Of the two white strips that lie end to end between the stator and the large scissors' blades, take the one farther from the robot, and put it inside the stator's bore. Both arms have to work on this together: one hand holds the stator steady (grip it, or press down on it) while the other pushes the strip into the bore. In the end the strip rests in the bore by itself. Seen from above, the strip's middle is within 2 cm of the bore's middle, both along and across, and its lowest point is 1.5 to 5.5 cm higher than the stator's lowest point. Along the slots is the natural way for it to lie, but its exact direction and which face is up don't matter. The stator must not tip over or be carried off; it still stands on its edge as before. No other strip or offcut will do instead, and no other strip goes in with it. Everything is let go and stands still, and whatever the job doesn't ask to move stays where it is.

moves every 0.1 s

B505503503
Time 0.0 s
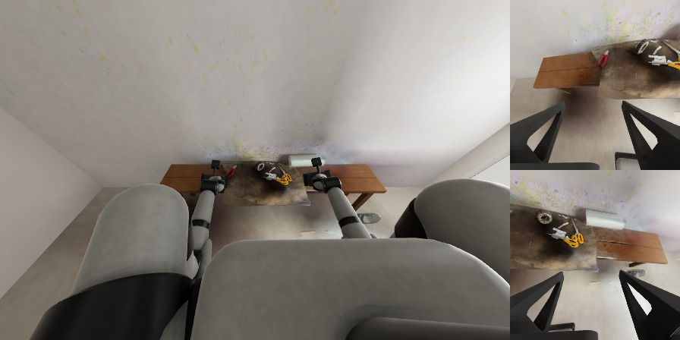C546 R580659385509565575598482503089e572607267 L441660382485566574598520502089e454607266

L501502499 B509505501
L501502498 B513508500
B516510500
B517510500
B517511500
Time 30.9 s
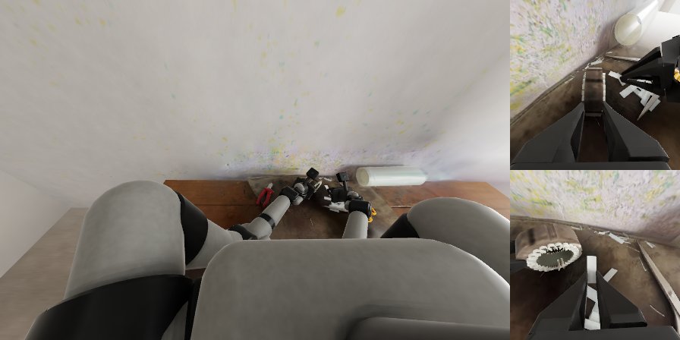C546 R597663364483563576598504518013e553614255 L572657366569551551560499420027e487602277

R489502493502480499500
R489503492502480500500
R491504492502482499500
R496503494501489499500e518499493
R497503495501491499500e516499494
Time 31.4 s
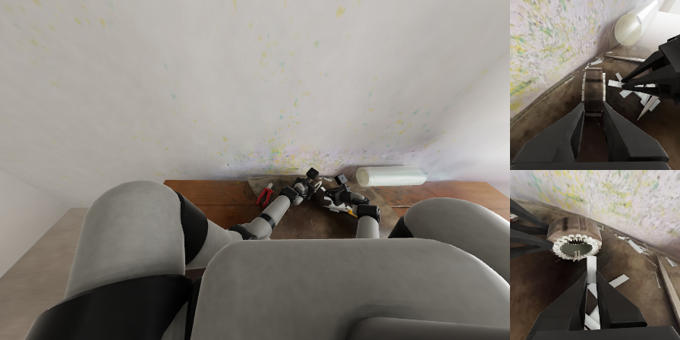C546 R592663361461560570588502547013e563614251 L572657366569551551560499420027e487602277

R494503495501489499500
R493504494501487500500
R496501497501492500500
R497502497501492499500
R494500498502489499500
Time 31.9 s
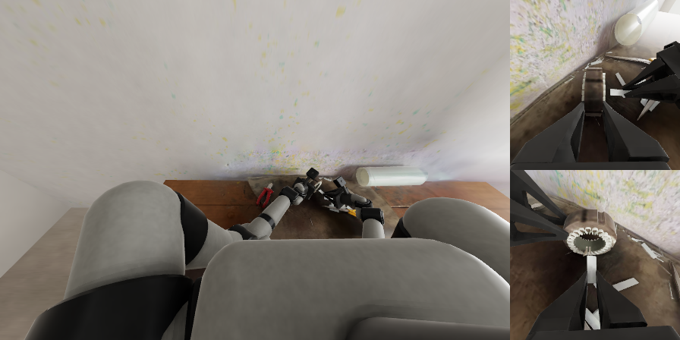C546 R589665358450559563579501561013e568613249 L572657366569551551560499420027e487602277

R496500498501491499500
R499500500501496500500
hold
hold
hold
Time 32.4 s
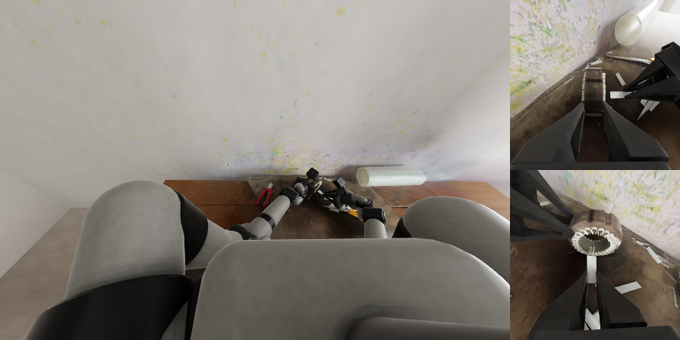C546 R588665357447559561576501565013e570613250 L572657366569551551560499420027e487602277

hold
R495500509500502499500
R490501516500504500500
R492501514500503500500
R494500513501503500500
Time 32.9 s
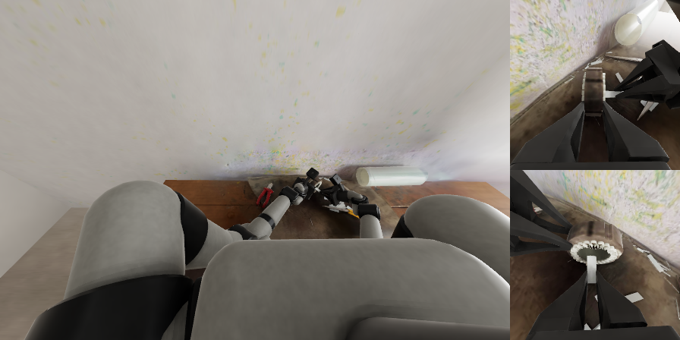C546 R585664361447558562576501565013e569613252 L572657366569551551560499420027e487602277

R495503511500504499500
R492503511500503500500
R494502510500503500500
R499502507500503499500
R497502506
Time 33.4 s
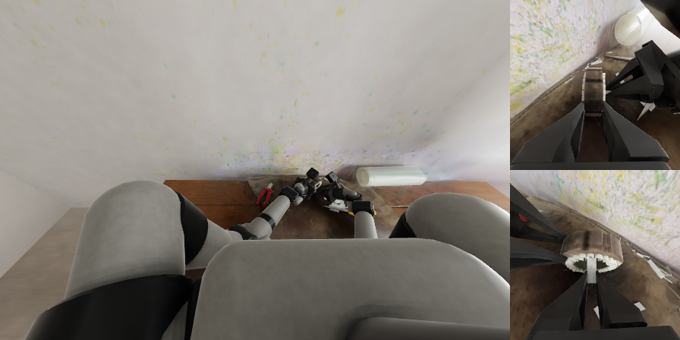C546 R583664366450559564579500562013e568612254 L572657366569551551560499420027e487602277

R496503506
R496503508
R497502508
R498502506
R499502503
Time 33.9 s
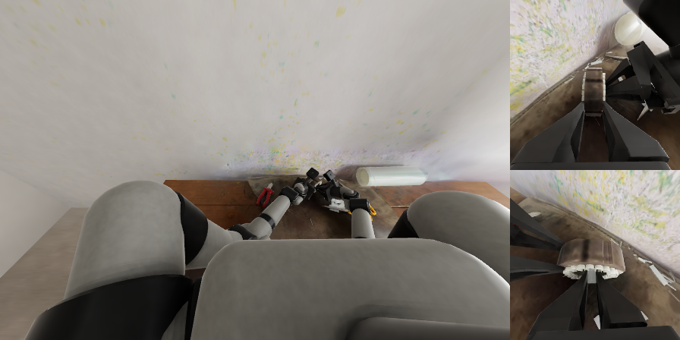C546 R581664368450559564579500562013e567612257 L572657366569551551560499420027e487602277

R500503501
R501503501
R501503500
R501502501
hold
hold
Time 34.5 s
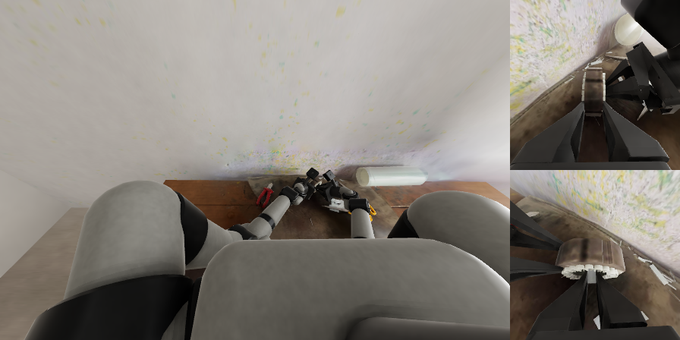C546 R581665368451559564579500561013e567612257 L572657366569551551560499420027e487602277

hold
R500501500500500500514
R500501500500500500510
R500501500500500500506
hold
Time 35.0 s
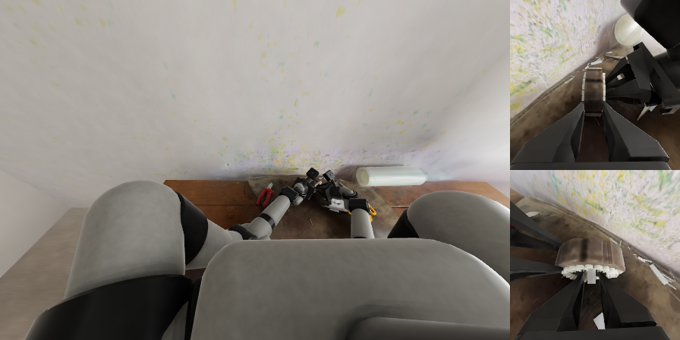C546 R581665368451559564579500561023e567612257 L572657366569551551560499420027e487602277

hold
hold
R505500492
R511500484
R516496477
R516498474
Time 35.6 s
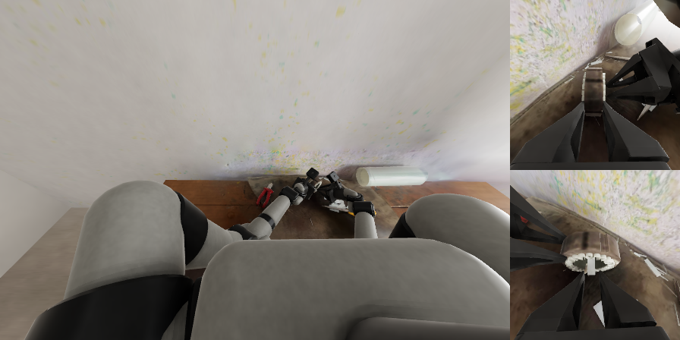C546 R583663365451558565580499560023e567613254 L572657366569551551560499420027e487602277

R514497477
R509498485
R511492482
R515486476
R513490481
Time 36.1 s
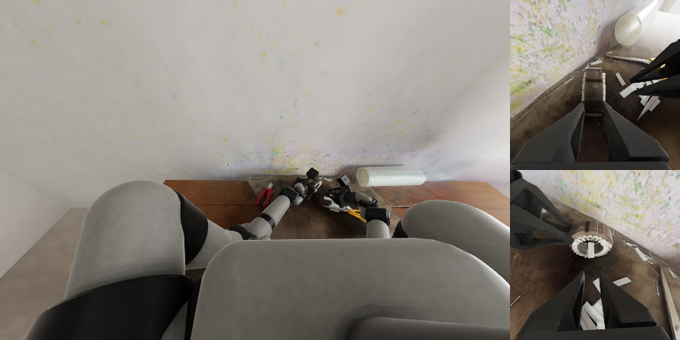C546 R590659356451558565580499560023e567614246 L572657366569551551560499420027e487602277

R504500490
R497502497
R498502498
R498502498
R498501498
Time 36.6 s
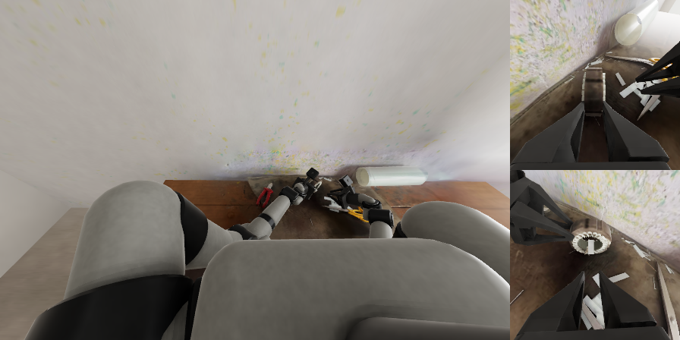C546 R592658354452558565580499560023e568614245 L572657366569551551560499420027e487602277

R499501498
R500502499
hold
hold
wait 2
R500501500500500500516 L500501500500500500529
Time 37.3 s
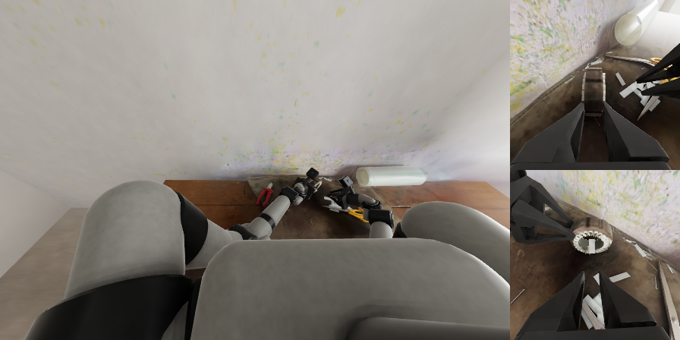C546 R592658354451559565580500560026e568614245 L572657366569551551560499420032e487602277

R500501500500500500516 L500501500500500500529
R500500500500500500511 L500501500500500500520
hold
hold
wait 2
L493496494
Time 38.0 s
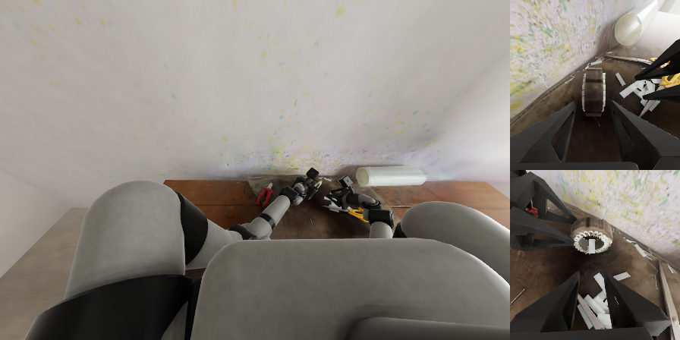C546 R591658354451559565580500560038e568614245 L571656366570550552560500420055e486603277

L486491489
L480491485
L479498483
L482499485
L489500490
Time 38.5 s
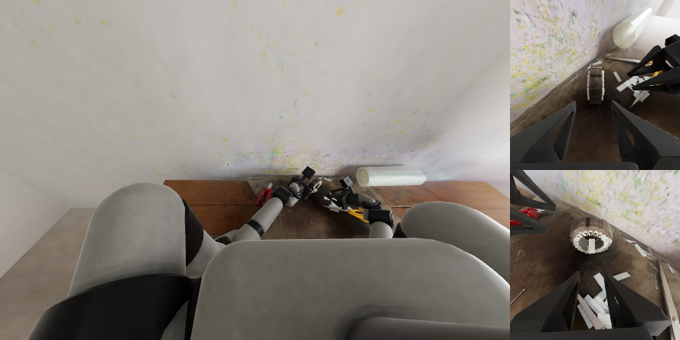C546 R591658354451559565580500560038e568614245 L564650362570549552560501420055e477607271

L492499492
L492500491
L492499492
L493501493
L493501493
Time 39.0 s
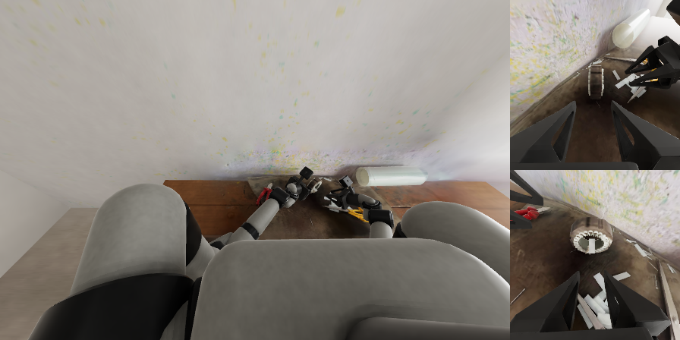C546 R591658354451559565580500560038e568614245 L560648359570549552560501420055e473608268

L494500493
L494501493
L496502494
L498503496
L499503497
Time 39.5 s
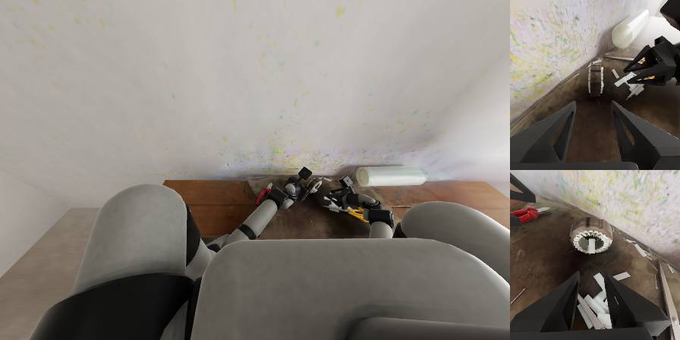C546 R591658354451559565580500560038e568614245 L559647357570549552560501420055e470608267

L499503497
L500503497
L500504497
L500503498
L499502500
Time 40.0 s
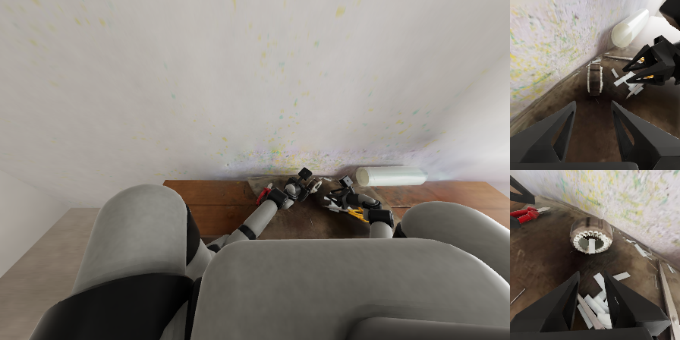C546 R591658354451559565580500560038e568614245 L559647357570550552560500420055e470608266

hold
hold
hold
hold
hold
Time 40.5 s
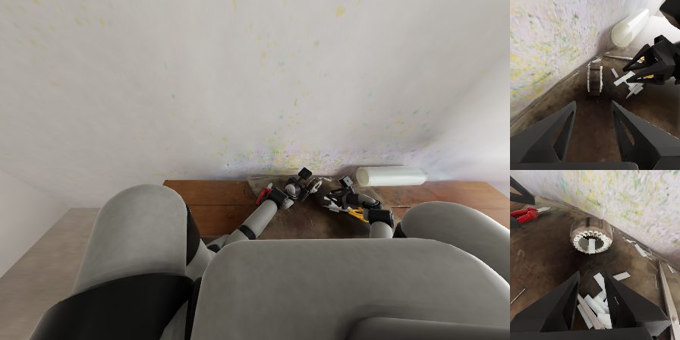C546 R591658354451559565580500560038e568614245 L559647357569550552560500420055e470608266

hold
hold
hold
hold
hold
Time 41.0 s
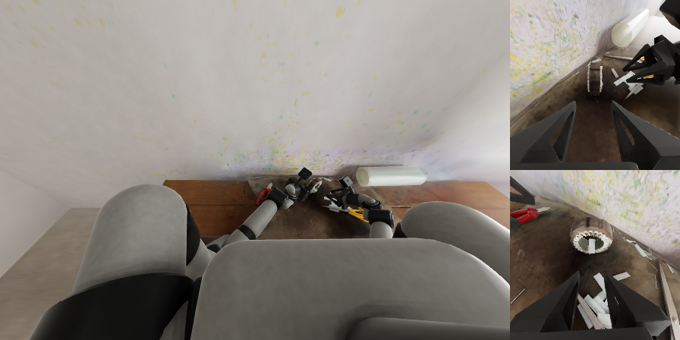C546 R591658354451559565580500560038e568614245 L559647357569550552560500420055e470608266

done
